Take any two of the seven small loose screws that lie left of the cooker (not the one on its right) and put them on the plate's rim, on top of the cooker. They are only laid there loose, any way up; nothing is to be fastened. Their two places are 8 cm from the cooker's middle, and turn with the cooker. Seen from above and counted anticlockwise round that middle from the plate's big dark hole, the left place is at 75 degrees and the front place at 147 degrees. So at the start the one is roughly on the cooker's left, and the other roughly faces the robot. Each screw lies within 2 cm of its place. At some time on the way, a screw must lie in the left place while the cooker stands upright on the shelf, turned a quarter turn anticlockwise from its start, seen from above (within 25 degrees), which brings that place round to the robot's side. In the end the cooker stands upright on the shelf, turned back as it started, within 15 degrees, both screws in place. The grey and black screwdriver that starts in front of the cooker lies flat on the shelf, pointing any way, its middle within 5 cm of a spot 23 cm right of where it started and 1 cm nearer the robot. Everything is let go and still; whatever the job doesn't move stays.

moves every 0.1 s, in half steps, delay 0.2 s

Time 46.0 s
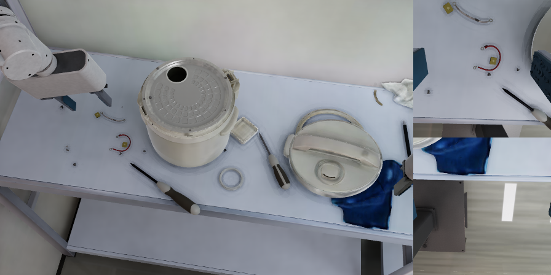C563 R602700321498600503599502487094e626661271 L435716377518597516598481502075e391587329

L457564458499502516500e511530506
L465558457500500512500e511528506
L473550458500502510500e511526504
L479542459497504509500e509524505
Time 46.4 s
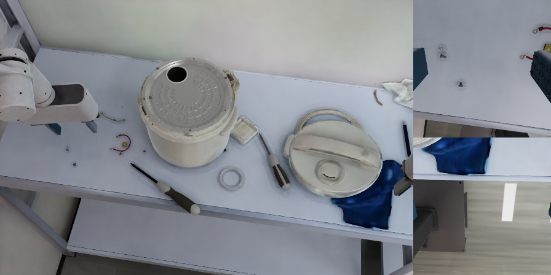C563 R602700321498600503599502487094e626661271 L424732368504599516600495504075e394594331

L486536464499502504500e507520503
L489526471499502504500e506514501
L495514483e504508501
L499506492e500502500
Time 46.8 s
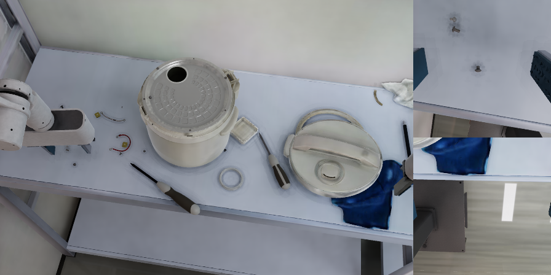C563 R602700321498600503599502487094e626661271 L421739361500599515600499503075e395598332

hold
hold
hold
hold
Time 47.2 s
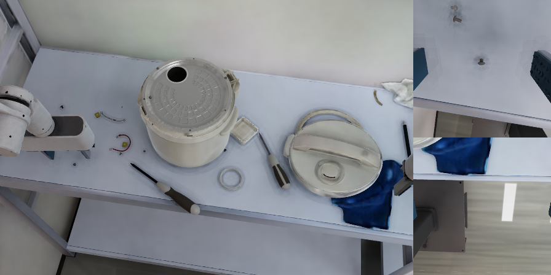C563 R602700321498600503599502487094e626661271 L421740359499599514600500502075e396599332

L500506500500500500460
L500512498500500500460
L499514496500500500460
L500514498500500500472
L502516498500500500485
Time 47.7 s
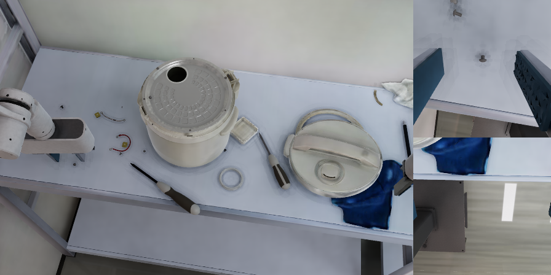C563 R602700321498600503599502487094e626661271 L421742358499599514600500502044e396600332

L501516496500500500495
L500518498
L500518500
L500512498
